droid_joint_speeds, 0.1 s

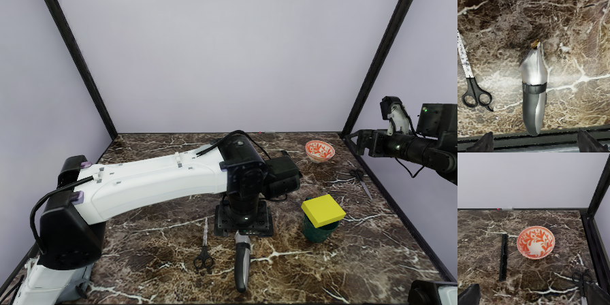R joints 0 65 48 -9 -10 0, 377 -391 235, 89 12 -44, 9 -99 -8, 91. L joints -72 131 129 -85 -3 -69, 154 -30 124, 7 -4 -100, -5 -100 3, 73. Camera -88 1 581, 76 0 -65, 0 -100 -1

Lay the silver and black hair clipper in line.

[0.00, 0.00, 0.00, 0.00, 0.00, 0.00, 0.00, 0.00, 0.00, 0.01, 0.00, -0.01, -0.02, 0.19]
